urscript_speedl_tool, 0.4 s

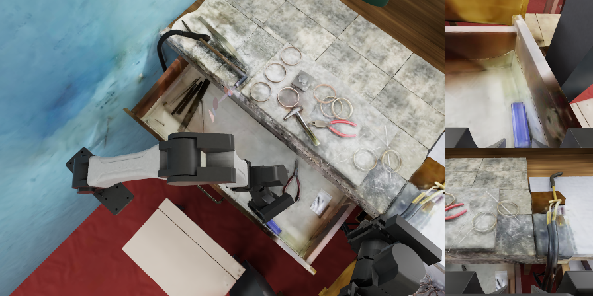R 333 685 -21, 55 57 61, 74 1 -67, 31. L 139 938 14, 43 56 -70, -83 -6 -56, 34. Camera 755, -1 97 24, 100 1 0

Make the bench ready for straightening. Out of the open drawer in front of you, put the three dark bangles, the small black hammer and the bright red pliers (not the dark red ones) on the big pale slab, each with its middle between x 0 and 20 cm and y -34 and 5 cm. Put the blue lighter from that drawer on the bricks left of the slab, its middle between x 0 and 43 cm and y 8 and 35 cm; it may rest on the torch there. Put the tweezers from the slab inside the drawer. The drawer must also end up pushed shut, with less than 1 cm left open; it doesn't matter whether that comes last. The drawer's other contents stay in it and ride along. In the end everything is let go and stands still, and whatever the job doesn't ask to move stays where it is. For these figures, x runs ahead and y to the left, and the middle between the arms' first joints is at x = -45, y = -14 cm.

speedl(in_tool([0.000, 0.000, 0.000, 0.00, 0.00, 0.00]), a=5) # right
rq_move(149) # right
speedl(in_tool([0.002, -0.001, 0.000, 0.00, 0.01, 0.00]), a=5) # left
rq_move(138) # left
